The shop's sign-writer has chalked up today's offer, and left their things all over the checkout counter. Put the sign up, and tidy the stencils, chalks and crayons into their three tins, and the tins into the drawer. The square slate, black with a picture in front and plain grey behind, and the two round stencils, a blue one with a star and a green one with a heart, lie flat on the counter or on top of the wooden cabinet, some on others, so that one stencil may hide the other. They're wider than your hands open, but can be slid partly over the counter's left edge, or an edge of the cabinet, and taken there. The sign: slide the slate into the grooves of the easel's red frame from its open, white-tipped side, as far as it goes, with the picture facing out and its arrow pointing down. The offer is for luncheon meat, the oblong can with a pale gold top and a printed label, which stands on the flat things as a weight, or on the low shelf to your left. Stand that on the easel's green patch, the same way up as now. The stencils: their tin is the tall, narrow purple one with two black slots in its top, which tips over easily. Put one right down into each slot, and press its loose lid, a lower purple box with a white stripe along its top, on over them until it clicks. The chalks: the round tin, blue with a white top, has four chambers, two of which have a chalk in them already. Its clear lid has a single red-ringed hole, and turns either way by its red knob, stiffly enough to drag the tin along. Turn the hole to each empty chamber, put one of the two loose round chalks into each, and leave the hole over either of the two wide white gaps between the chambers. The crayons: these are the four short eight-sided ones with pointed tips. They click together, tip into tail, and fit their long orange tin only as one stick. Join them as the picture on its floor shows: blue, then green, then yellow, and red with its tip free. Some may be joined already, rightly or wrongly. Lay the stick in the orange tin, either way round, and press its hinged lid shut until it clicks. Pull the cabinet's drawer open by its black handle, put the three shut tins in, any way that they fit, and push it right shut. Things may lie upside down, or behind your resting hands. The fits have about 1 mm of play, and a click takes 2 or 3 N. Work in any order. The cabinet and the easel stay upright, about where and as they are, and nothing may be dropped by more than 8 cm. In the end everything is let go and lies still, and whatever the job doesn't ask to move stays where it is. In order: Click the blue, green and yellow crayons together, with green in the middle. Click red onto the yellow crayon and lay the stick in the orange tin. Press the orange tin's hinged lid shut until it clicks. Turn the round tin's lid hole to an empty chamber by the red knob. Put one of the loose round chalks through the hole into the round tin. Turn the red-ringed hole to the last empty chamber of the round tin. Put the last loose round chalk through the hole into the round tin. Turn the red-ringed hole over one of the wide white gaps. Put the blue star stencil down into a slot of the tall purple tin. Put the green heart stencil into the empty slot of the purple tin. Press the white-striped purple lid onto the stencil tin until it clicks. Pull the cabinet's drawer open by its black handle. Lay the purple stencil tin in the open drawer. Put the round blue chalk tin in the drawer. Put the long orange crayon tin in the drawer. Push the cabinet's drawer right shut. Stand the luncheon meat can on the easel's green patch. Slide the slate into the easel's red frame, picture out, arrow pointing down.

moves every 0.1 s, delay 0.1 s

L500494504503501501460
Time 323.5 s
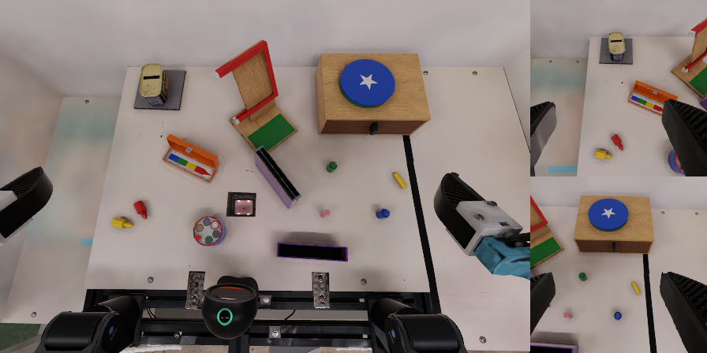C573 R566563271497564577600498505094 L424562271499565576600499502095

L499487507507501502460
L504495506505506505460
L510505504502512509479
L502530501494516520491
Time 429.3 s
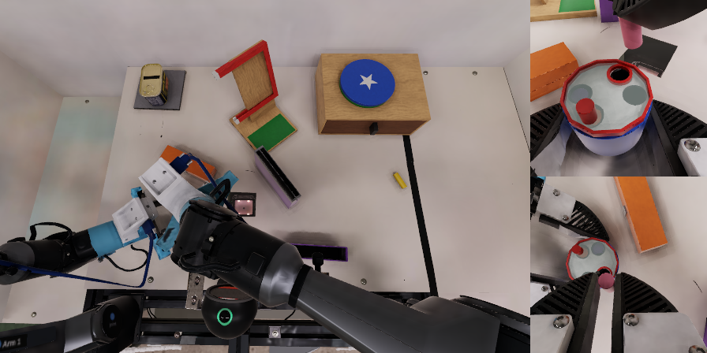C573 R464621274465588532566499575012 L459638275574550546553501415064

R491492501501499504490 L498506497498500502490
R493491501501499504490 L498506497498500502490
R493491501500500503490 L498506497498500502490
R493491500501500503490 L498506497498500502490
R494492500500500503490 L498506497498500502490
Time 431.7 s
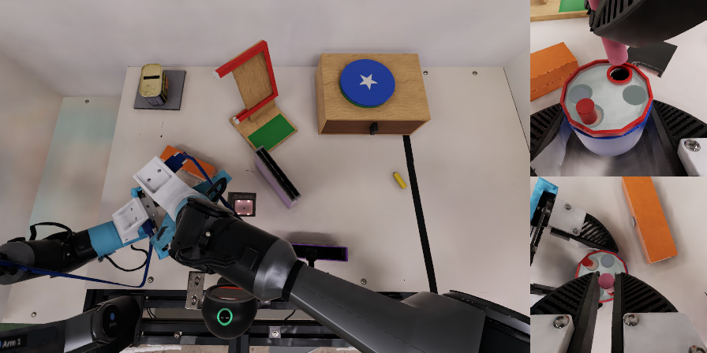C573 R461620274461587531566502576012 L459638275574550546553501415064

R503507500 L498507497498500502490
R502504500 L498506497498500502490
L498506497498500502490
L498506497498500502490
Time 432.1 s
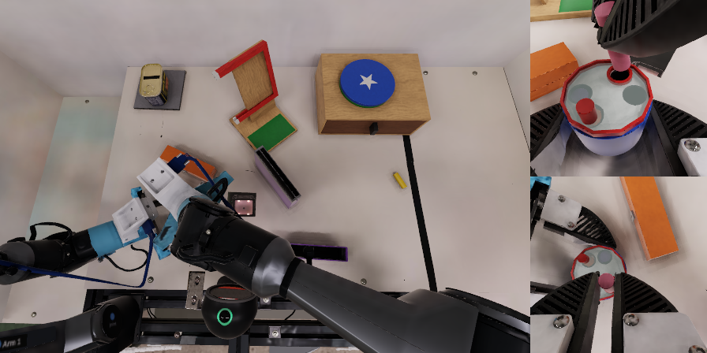C573 R461622274463588530566502575012 L459638275574550546553501415064

L498506497498500502490
L498507497498500502490
R499503500 L498507497498500502490
R500506500 L498506497498500502490
R500506499 L498506497498500502490
R500506500 L498506497498500502490
R499503500 L498506497498500502490
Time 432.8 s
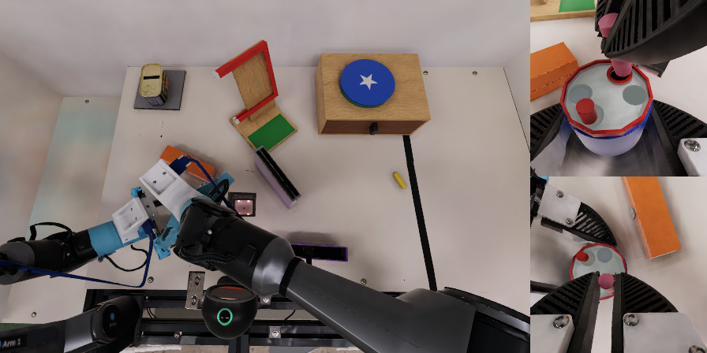C573 R462624273462588530565502576012 L459638275574550546553501415064

R499501501 L498506497498500502490
L498506497498500502490
R499500501 L498506497498500502490
R499501502 L498506497498500502490
R498501502 L498506497498500502490
R498501502 L497506497498500502490
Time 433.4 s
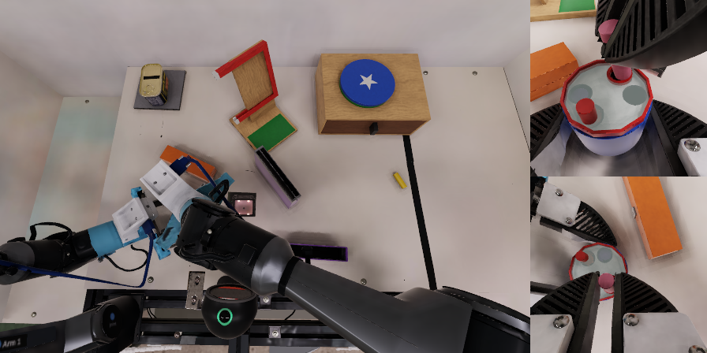C573 R461624274462588530565502576012 L459638275574550546553501415064

R498501502 L497506497498500502490
R499502501 L498506497498500502490
R499502500 L499506497498500502490
L498506497498500502490
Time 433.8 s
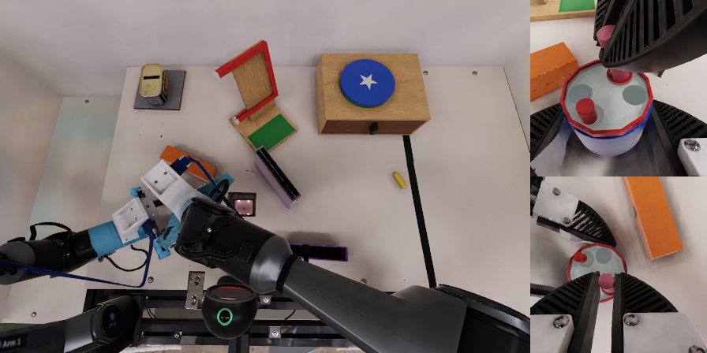C573 R461625274463588530565502576012 L459638275574550546553501415064

L498506497498500502490
L498507497498500502490
L498507497498500502490
L498506497498500502490
L498506497498500502490
L498506497498500502490
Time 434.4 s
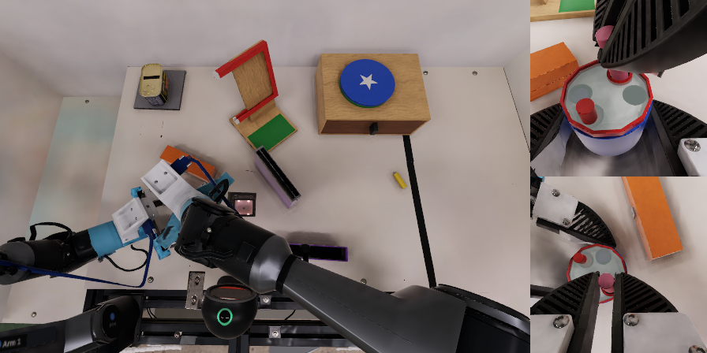C573 R461625274462588530566502575012 L459638275574550546553501415064

L498506497498500502490
R500502498 L497506497498500502490
R500503495 L498506497498500502490
R500504493 L498506497498500502490
R499504491499500499490 L498507497498500502490
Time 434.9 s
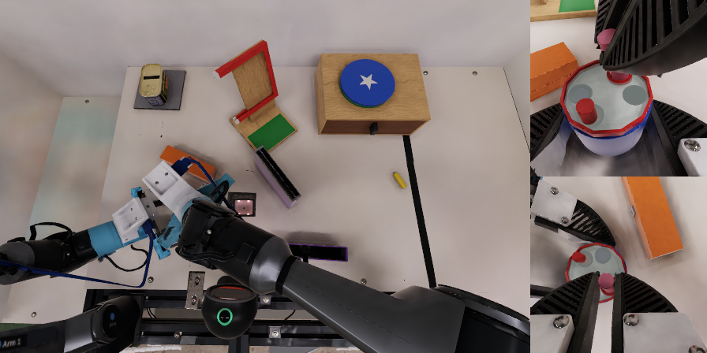C573 R461626274463588531566502575012 L459638275574550546553501415064

R499502492 L498506497498500502490
R499501493 L498506497498500502490
R500501493500499501490 L498506497498500502490
R500502494502500503490 L498506497498500502490
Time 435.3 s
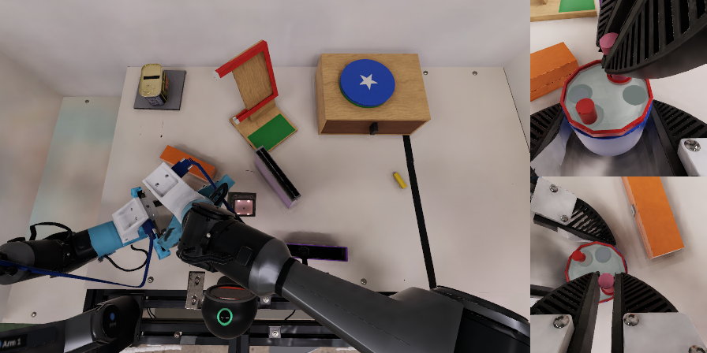C573 R461626274463587531566501575012 L459638275574550546553501415064

R500502495503500505490 L498506497498500502490
R500499497503500505490 L498506497498500502490
R500498498504500506490 L498506497498500502490
R500496499504500506490 L498506497498500502490
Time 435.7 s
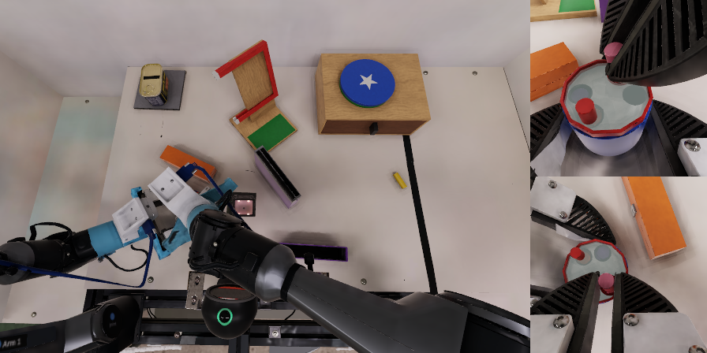C573 R462628273459585534566501575012 L459638275574550546553501415064

R500497500505500506490 L498506497498500502490
R500497500505500506490 L498506497498500502490
R500497500503500504490 L498506497498500502490
R500497501 L498506497498500502490
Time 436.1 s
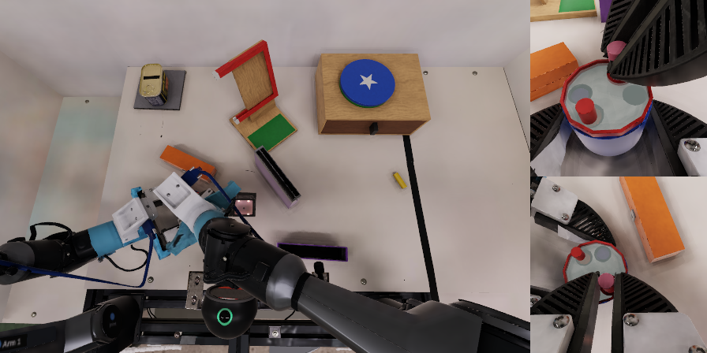C573 R462628273454580539566501575012 L459638275574550546553501415064

R500497500 L498506498498500502490
R499497500 L498506498498500502490
R499497499 L498506497498500502490
R499498499 L498506497498500502490
R499498500 L498506497498500502490
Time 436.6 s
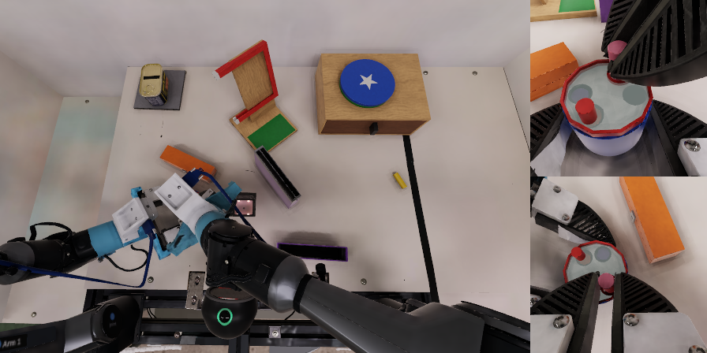C573 R462628273454580539566501575012 L459638275574550546553501415064

L498506497498500502490
L498506497498500502490
L498506497498500502490
L498506498498500502490
L498506498498500502490
L498506497498500502490
L498506497498500502490
R500499500500500501514 L498506497498500502490
R500499500500500501509 L498506498498500502490
R500499500500500500506 L498506498498500502490
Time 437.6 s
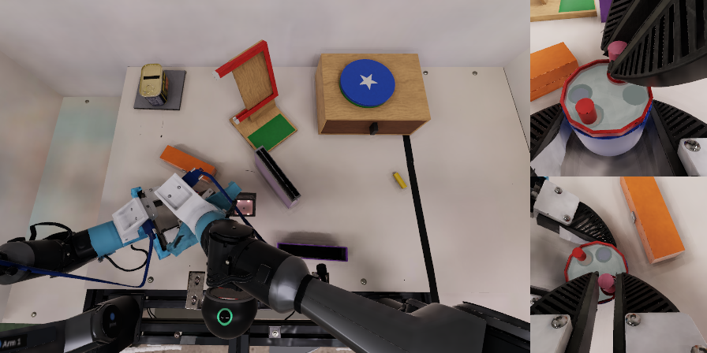C573 R461627273453579539565502576017 L459638275574550546553501415064

R501502500 L498506497498500502490
R502503500 L498506497498500502490
R502503500 L497506498498500502490
R502502500 L498506497498500502490
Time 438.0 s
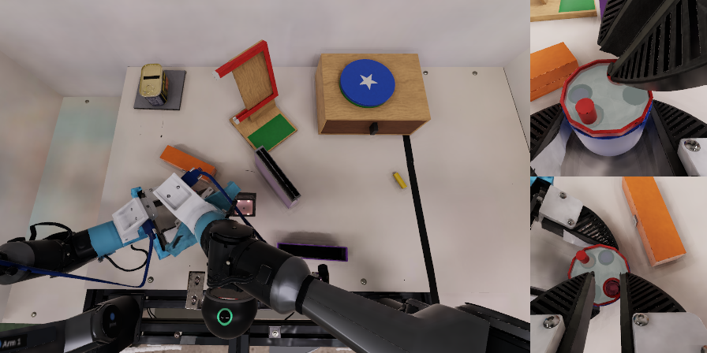C573 R461627273452579539565502576021 L459638275574550546553501415064

R502502500 L498506497498500502490
R502502501 L498506497498500502490
R501501500 L498506497498500502490
R502492498 L498506497498500502490
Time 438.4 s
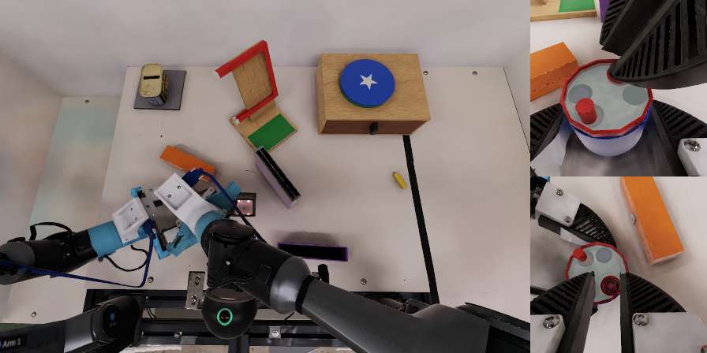C573 R462627273453579539565502576021 L459638275574550546553501415064

R505484495 L498506497498500502490
R507476494 L498506498498500502490
R506470494 L498506497498500502490
R502477495 L498506497498500502490
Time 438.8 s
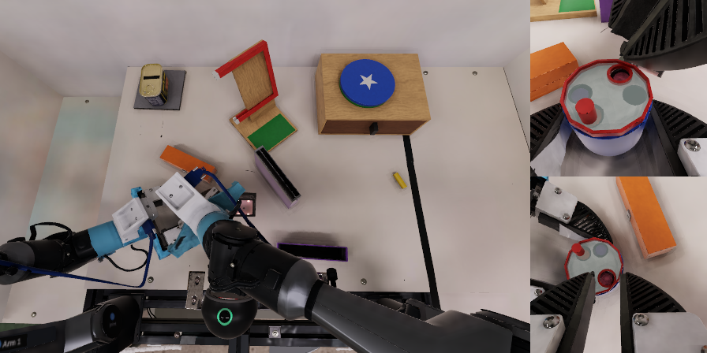C573 R465622272455580539566501575021 L459638275574550546553501415064

R500486497 L498506497498500502490
R498493498 L498506497498500502490
R498495499 L498506497498500502490
R498495499 L498506498498500502490
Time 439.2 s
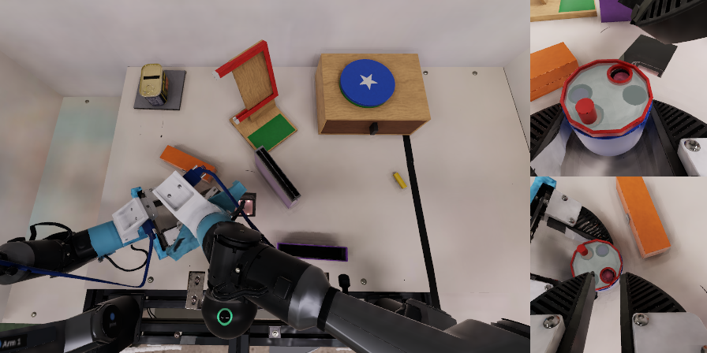C573 R465620272454580539566501575021 L459638275574550546553501415064

R498495499 L498506497498500502490
R498495499 L497506497498500502490
R498496499 L498506497498500502490
R498498500 L498506497498500502490
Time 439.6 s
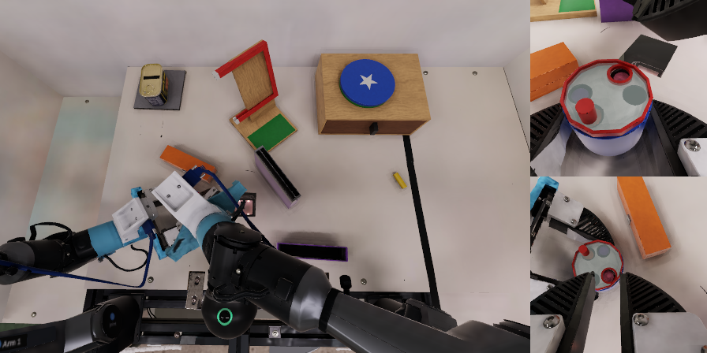C573 R465619272454580539566501575021 L459638275574550546553501415064

L498506497498500502490
L498506497498500502490
L498506497498500502490
L498506497498500502490
R492501501505493506500 L498506497498500502490
R484502501510485512500 L498506497498500502490
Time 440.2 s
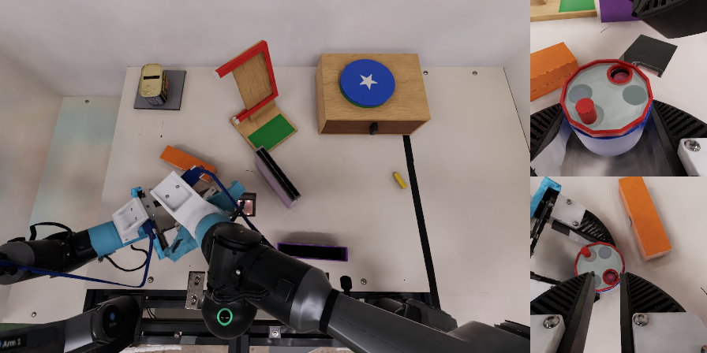C573 R464619271453579539565502576021 L459638275574550546553501415064

R476503502515476518500 L498506497498500502490
R472503503516472522500 L498506497498500502490
R474502502514473521500 L498506497498500502490
R477503500511476519500 L498506497498500502490
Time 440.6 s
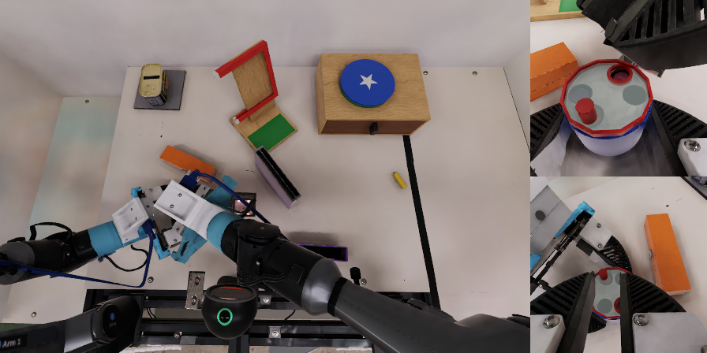C573 R455618272426559533541501591021 L459638275574550546553501415064

R486505498506485512500 L498506497498500502490
R494506497503492506500 L498506498498500502490
R500506497501496501500 L498506497498500502490
R502507498 L498506497498500502490
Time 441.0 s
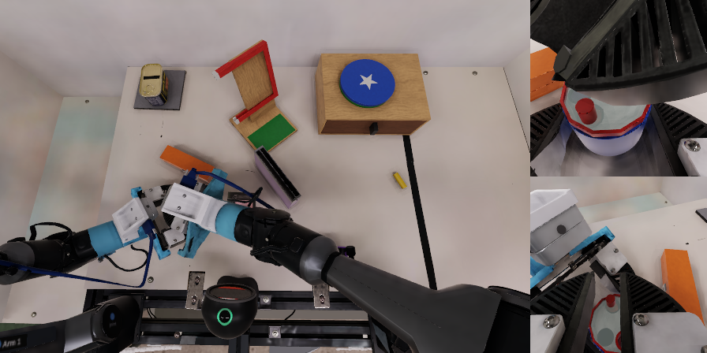C573 R451618272416548526529498596021 L459638275574550546553501415064

R502508498 L498506498498500502490
R502508498 L498506498498500502490
R502507498 L498506497498500502490
R502505499 L498506497498500502490
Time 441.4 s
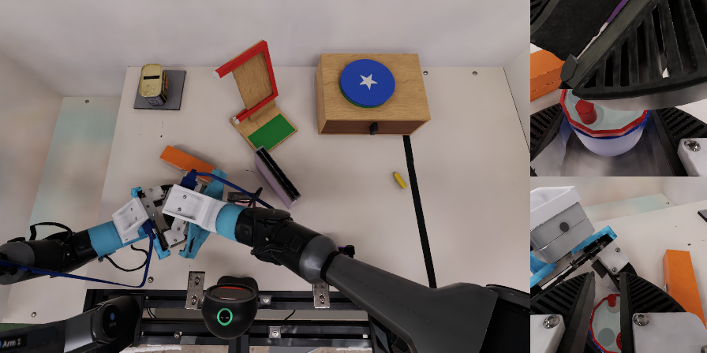C573 R452619272416549526529499596021 L459638275574550546553501415064

R501502500 L498506497498500502490
L498506497498500502490
L498506498498500502490
L498506497498500502490
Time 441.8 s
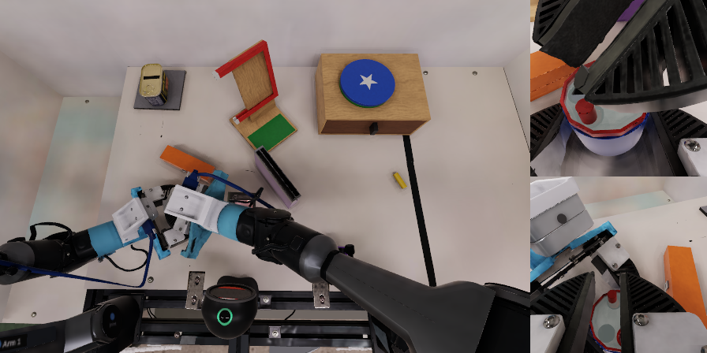C573 R452620272417549525529499596021 L459638275574550546553501415064

R498506501 L498506497498500502490
R497512502 L498506497498500502490
R496517503 L498506497498500502490
R495518505 L498506498498500502490
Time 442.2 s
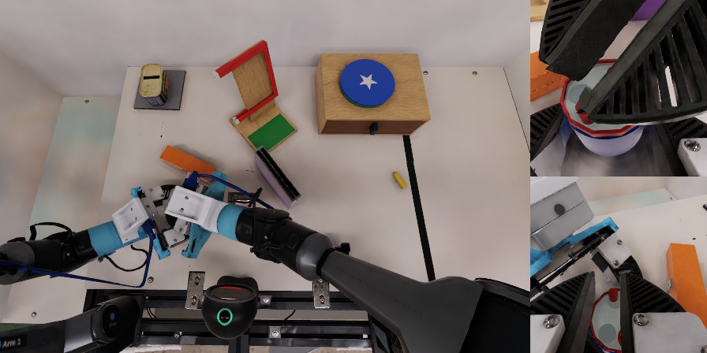C573 R451622272417550524528499596021 L459638275574550546553501415064

R497511504 L498506498498500502490
R498504503 L498506497498500502490
R498498502 L498506497498500502490
R499497502 L498506498498500502490
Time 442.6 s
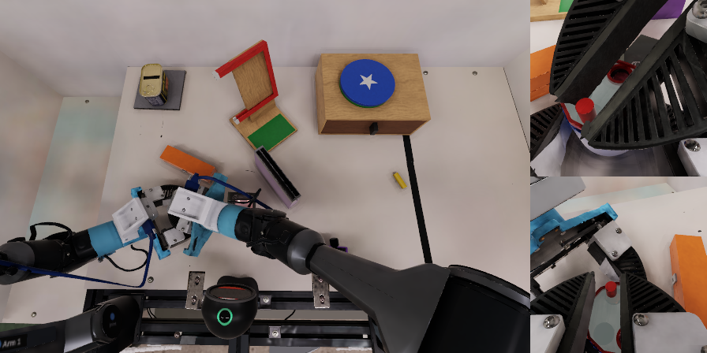C573 R451627272417550524528499596021 L459638275574550546553501415064

R499497502 L498506497498500502490
R499498502 L498506497498500502490
R499498502 L498506498498500502490
R499498501 L498506497498500502490
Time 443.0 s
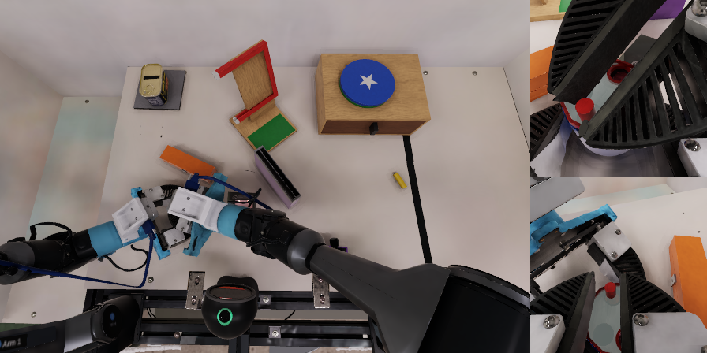C573 R451627272417550525528499596021 L459638275574550546553501415064

R499498501 L498506497498500502490
R499498501 L497506498498500502490
L498506497498500502490
L498506497498500502490
L498506497498500502490
R499499500500500501486 L498506497498500502490
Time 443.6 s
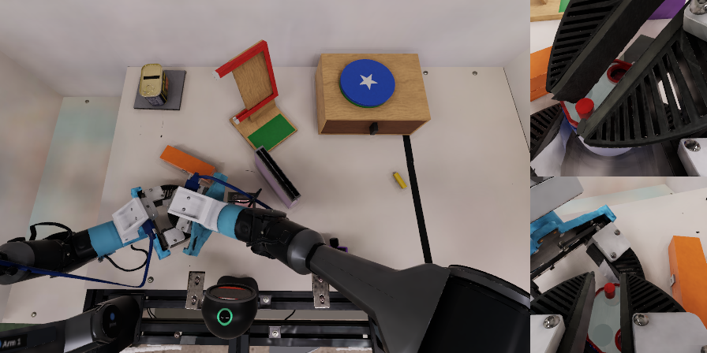C573 R451626273417550525528499596021 L459638275574550546553501415064

R499499500500500501486 L498506497498500502490
R500500500500500500494 L498506497498500502490
L498506498498500502490
L498506497498500502490
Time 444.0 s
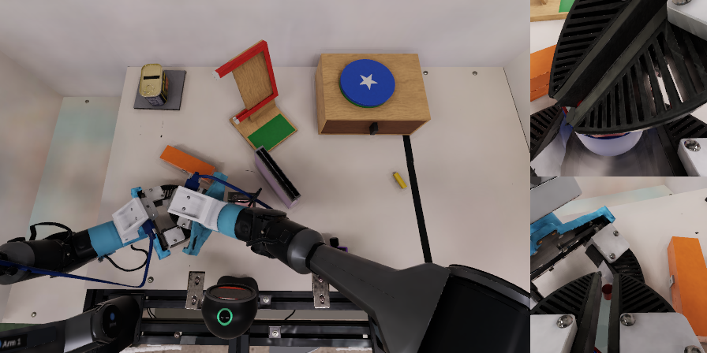C573 R451626273417549525529499596009 L459638275574550546553501415064

L498506497498500502490
L498506497498500502490
L498506498498500502490
R501499502 L498506497498500502490
R502499505 L498506497498500502490
R502499507 L498506497498500502490
R503499510 L498506497498500502490
R504499513 L498506497498500502490
R505500514 L498506498498500502490
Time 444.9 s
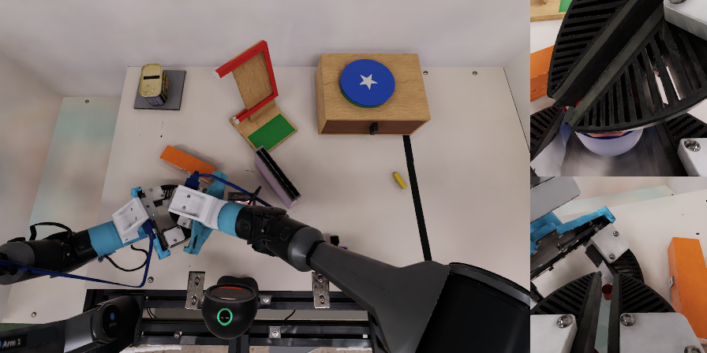C573 R451626273416549524527499596009 L459638275574550546553501415064

R506500515 L498506498498500502490
R508501515 L498506497498500502490
R509500512 L498506497498500502490
R510499509 L498506498498500502490
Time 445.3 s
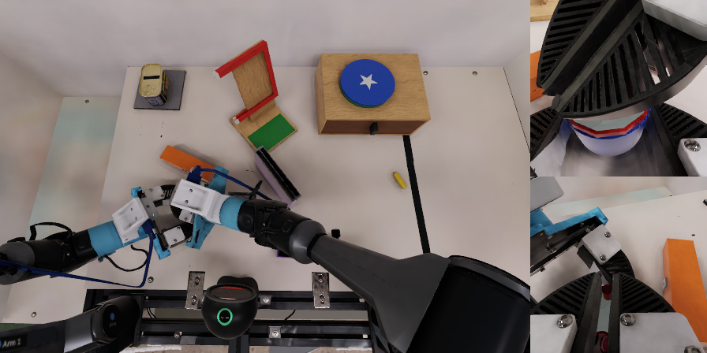C573 R451626276416549524527499596009 L459638275574550546553501415064

R508500507 L498506497498500502490
R507500505 L498506497498500502490
R507500505 L498506497498500502490
R507500505 L498506497498500502490
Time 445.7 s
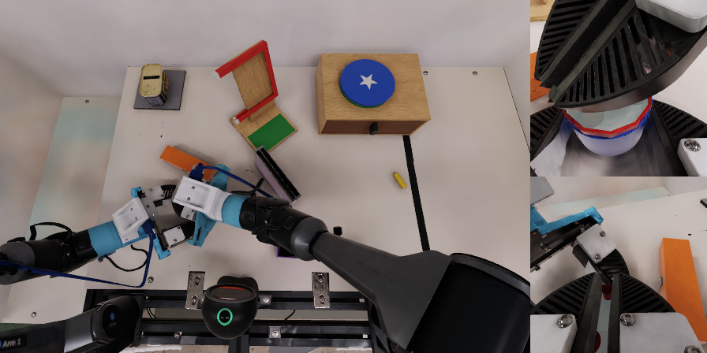C573 R452626277416549524527499596009 L459638275574550546553501415064

R506500505 L497506498498500502490
R506500504 L498506497498500502490
R506500504 L498506497498500502490
R505500503 L498506497498500502490
R503500501 L498506497498500502490
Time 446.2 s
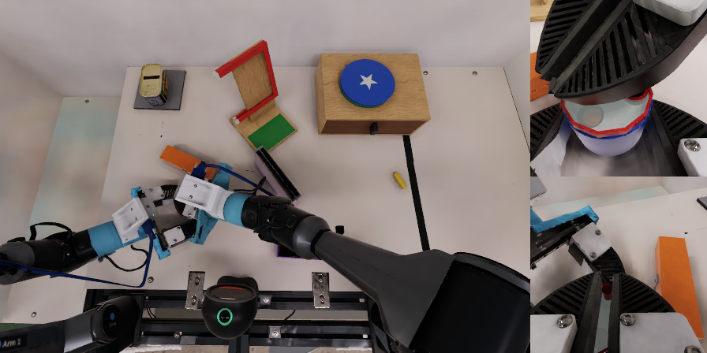C573 R453626278416549525528500596009 L459638275574550546553501415064

L498506497498500502490
L498506497498500502490
L498506497498500502490
L498506498498500502490
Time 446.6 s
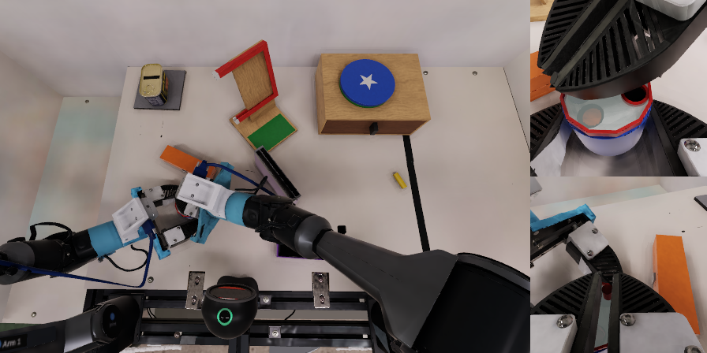C573 R453626278417549525528500596009 L459638275574550546553501415064

L498506497498500502490
L498506497498500502490
R499500499500500500521 L498506498498500502490
R499500500500500500521 L498506498498500502490
R499501500500500500514 L498506497498500502490
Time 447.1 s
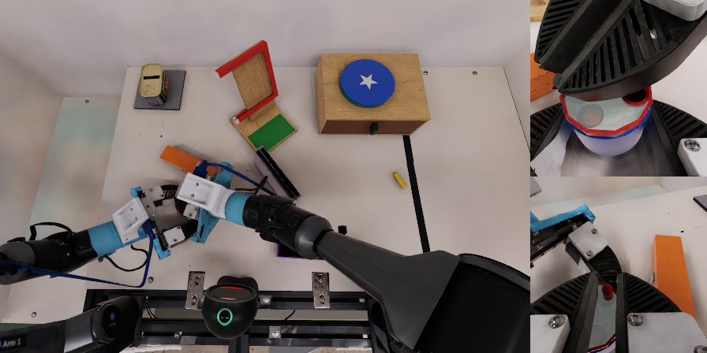C573 R454626278417549525529499596022 L459638275574550546553501415064

L498506497498500502490
R504495498 L498506497498500502490
R508488497 L498506497498500502490
R511482496 L498506497498500502490
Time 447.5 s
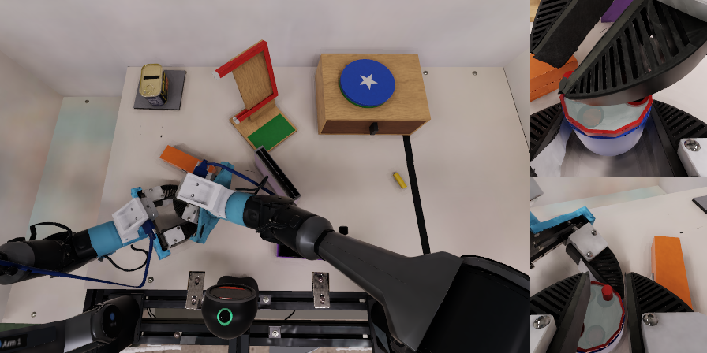C573 R454624278417549526529499596029 L459638275574550546553501415064

R512480495 L498506497498500502490
R509488496 L498506497498500502490
R505496497 L498506498498500502490
R503502499 L498506497498500502490
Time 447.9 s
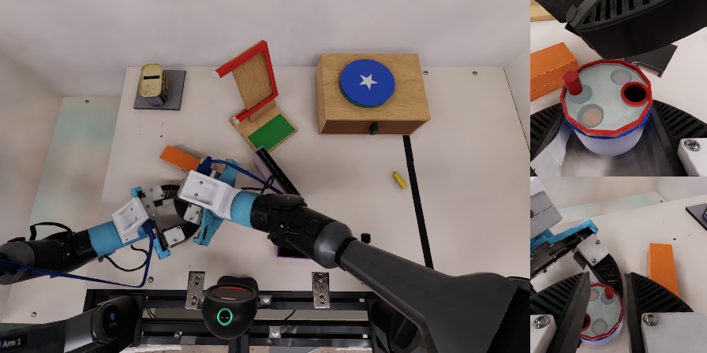C573 R457618277416548526529499596029 L459638275574550546553501415064

R502503499 L498506497498500502490
R501502499 L498506497498500502490
R501502499 L498506497498500502490
L498506497498500502490
L498506497498500502490
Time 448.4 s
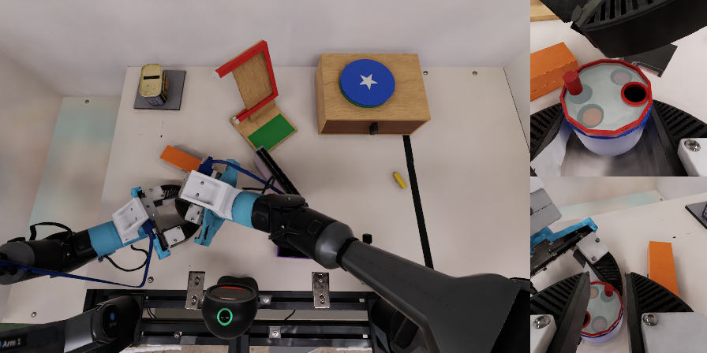C573 R458619277417549526529499596029 L459638275574550546553501415064

L498506497498500502490
L498506497498500502490
L497506498498500502490
R510486501498505503500 L497506498498500502490
R520472502496510505500 L498506497498500502490
R544465506487523509500 L498506497498500502490
R562464510479533511500 L498506497498500502490
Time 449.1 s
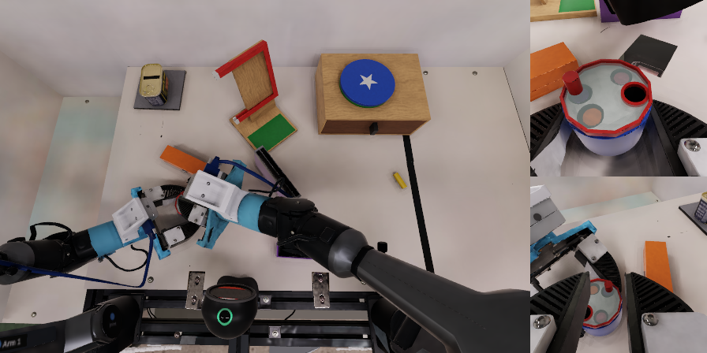C573 R462614277417547529534502594029 L459638275574550546553501415064

R575474512473540513500 L498506497498500502490
R579482512471542515500 L498506497498500502490
R578489512471542517500 L498506497498500502490
R577493511471542518500 L498506497498500502490
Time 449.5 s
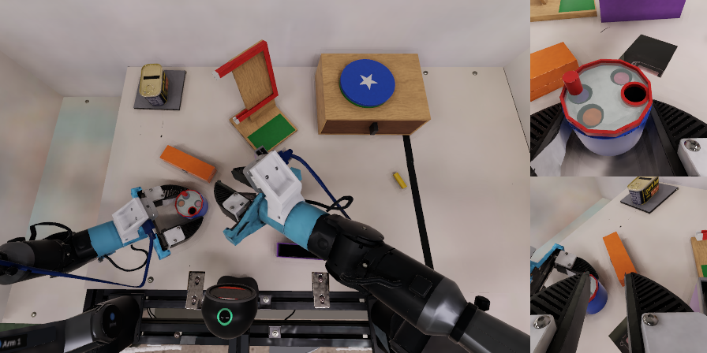C573 R485603281428547551567532567029 L459638275574550546553501415064

R574495510471542520500 L498506497498500502490
R572497509472542522500 L498506497498500502490
R570500508474541523500 L498506497498500502490
R568503508475541524500 L498506497498500502490
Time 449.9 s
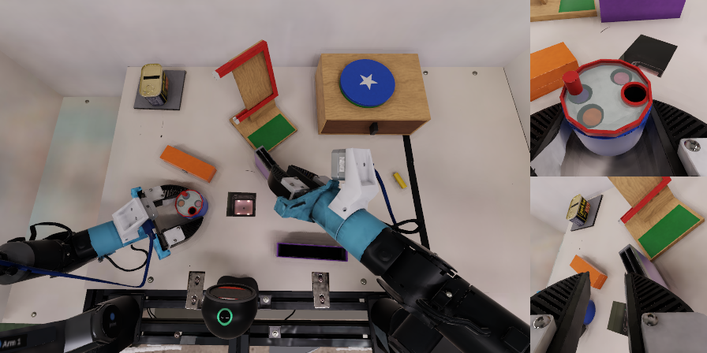C573 R513600286448552568576565509029 L459638275574550546553501415064

R566505507476541524500 L498506497498500502490
R564507506477541525500 L498506497498500502490
R562509504478542525500 L498506497498500502490
R560510504479542525500 L498506497498500502490
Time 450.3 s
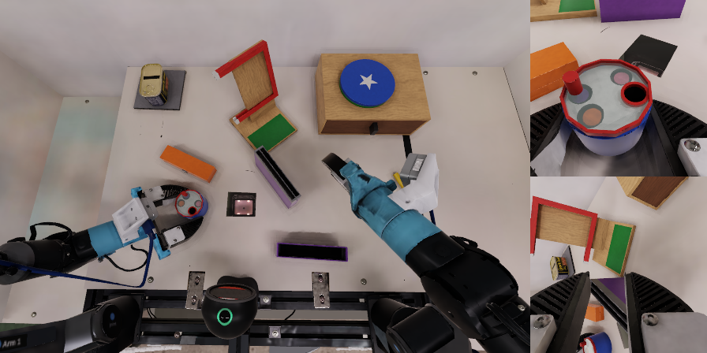C573 R533601289466558574553577464029 L459638275574550546553501415064

R558511503480542525500 L498506497498500502490
R557509503481542525500 L498506497498500502490
R554510503482542526500 L498506497498500502490
R552513503482542526500 L498506497498500502490
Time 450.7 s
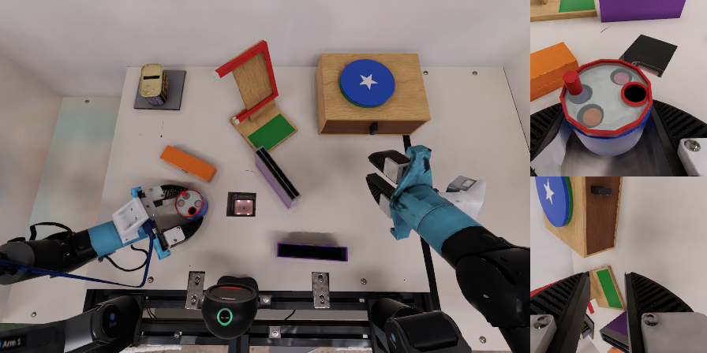C573 R557605290488570571499571430029 L459638275574550546553501415064

R549519502481541526500 L498506497498500502490
R547523501481541527500 L498506497498500502490
R545528500480541528500 L497506498498500502490
R543530500480540529500 L498506497498500502490
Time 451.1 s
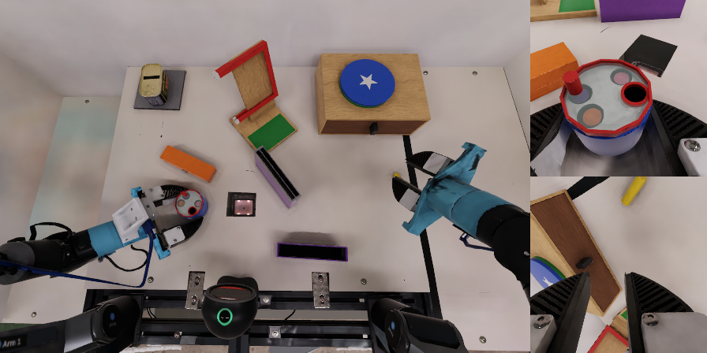C573 R573612290497581559453551428029 L459638275574550546553501415064

R536536500480535528500 L498506497498500502490
R530540500480531527500 L498506497498500502490
R519541500482522522500 L498506497498500502490
R510540500483515518500 L498506497498500502490
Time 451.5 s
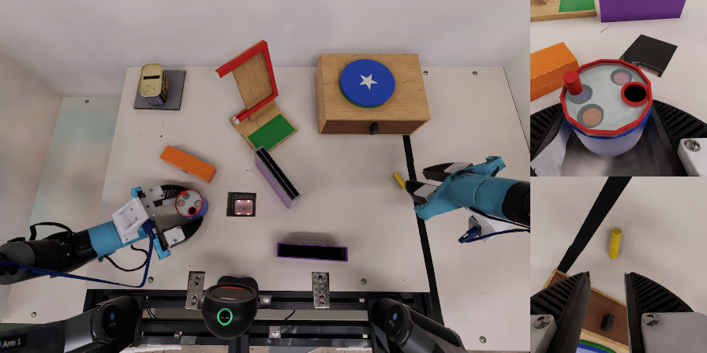C573 R586625289493591540418517446029 L459638275574550546553501415064

R503526501490507511500 L498506497498500502490
R500513502495503506500 L498506497498500502490
R499503503498501503500 L498506497498500502490
R499501503 L498506497498500502490
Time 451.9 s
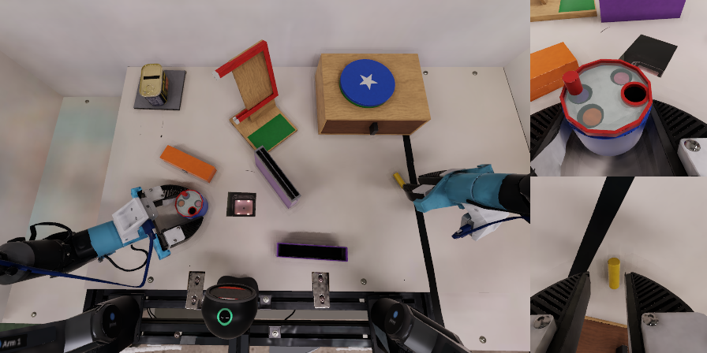C573 R589633289487594531412503452029 L459638275574550546553501415064

R498501503 L498506497498500502490
R498501502 L498506497498500502490
R498501502 L497506498498500502490
R498500502 L498506497498500502490
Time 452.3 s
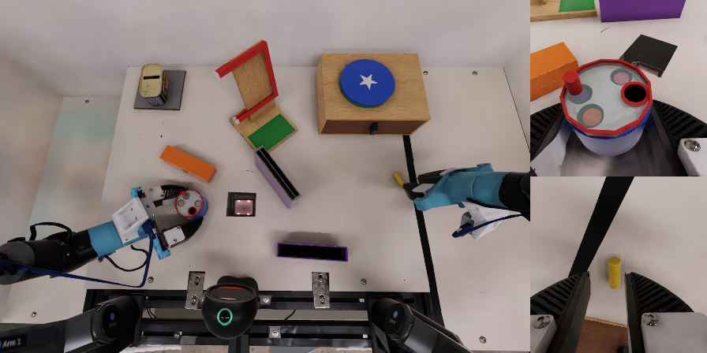C573 R589633289486594530412502453029 L459638275574550546553501415064

L498506497498500502490
L498506497498500502490
L498506497498500502490
L498506497498500502490
R499505501 L498506497498500502490
R498510501 L498506497498500502490
